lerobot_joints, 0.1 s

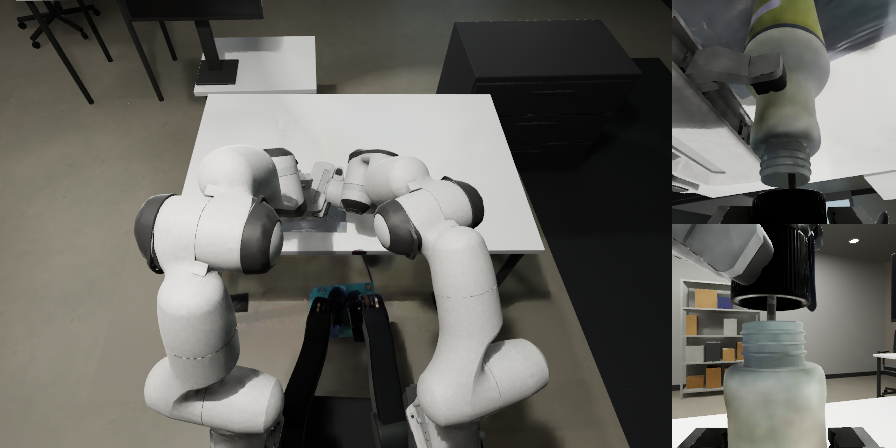R joints 16 47 3 -97 120 112 -106, 652 122 150, 30 95 0, 95 -30 1, 43. L joints -13 18 2 -118 -109 162 -12, 646 134 227, 66 -43 -61, 54 84 -1, 33. Camera -161 41 1122, 56 -3 -83, -5 -100 1
{"right_j1.pos": 16.0, "right_j2.pos": 47.4, "right_j3.pos": 3.3, "right_j4.pos": -97.0, "right_j5.pos": 119.5, "right_j6.pos": 111.7, "right_j7.pos": -106.3, "right_grip.pos": 55, "left_j1.pos": -13.4, "left_j2.pos": 18.2, "left_j3.pos": 1.6, "left_j4.pos": -117.6, "left_j5.pos": -109.4, "left_j6.pos": 162.1, "left_j7.pos": -12.3, "left_grip.pos": 43}

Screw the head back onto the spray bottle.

{"right_j1.pos": 16.3, "right_j2.pos": 47.6, "right_j3.pos": 3.6, "right_j4.pos": -96.9, "right_j5.pos": 120.5, "right_j6.pos": 112.7, "right_j7.pos": -106.5, "right_grip.pos": 0, "left_j1.pos": -13.3, "left_j2.pos": 20.8, "left_j3.pos": 1.7, "left_j4.pos": -116.5, "left_j5.pos": -113.1, "left_j6.pos": 161.3, "left_j7.pos": -8.1, "left_grip.pos": 0}
